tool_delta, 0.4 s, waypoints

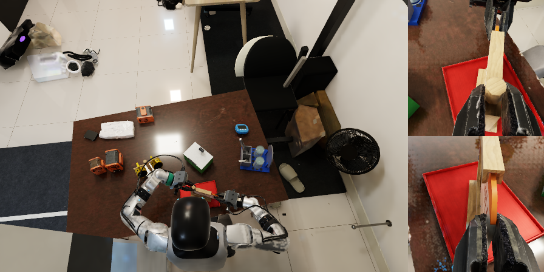R 47 1058 217, -92 29 26, 28 0 96, 4. L -65 1015 248, 88 43 -21, -24 1 -97, 16. Camera 1135, -1 89 46, 100 1 0

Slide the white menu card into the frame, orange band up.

R504498513499501500496 L500500499500500500485
